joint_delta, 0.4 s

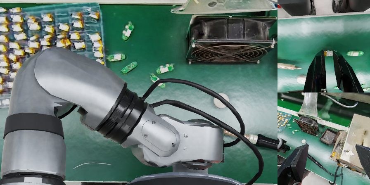R joints 39 -62 -97 -34 70 80 54, 165 -277 265, 72 34 -61, 39 -92 -5, 80. L joints -85 18 -102 -27 19 28 -72, 127 -29 17, -1 1 -100, 5 100 1, 14. Camera 109 39 753, 14 1 -99, 3 -100 0

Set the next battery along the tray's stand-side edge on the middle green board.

R500500500500500500500501 L500500499500503501501515
